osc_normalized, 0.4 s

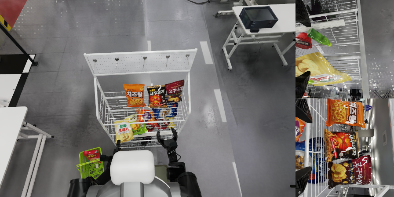R 447 -202 61, 99 15 -8, 14 -99 -6, 94. L 404 177 -242, 79 -7 -60, 60 -5 80, 94. Camera 38 -48 1269, 48 -2 -88, -4 -100 1

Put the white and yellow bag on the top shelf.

[0.000, 0.000, 0.000, 0.000, 0.000, 0.000, -1.00, 0.167, 0.000, -0.011, -0.003, 0.004, 0.000, -1.00]
